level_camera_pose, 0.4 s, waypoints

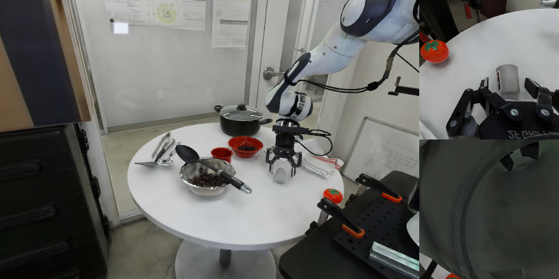R 286 496 711, -21 64 -74, -96 1 28, 73. Camera 520, 0 44 90, 100 -1 0
R572624428479564426404501528073

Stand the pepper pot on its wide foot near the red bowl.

R571624428479565427404500528074
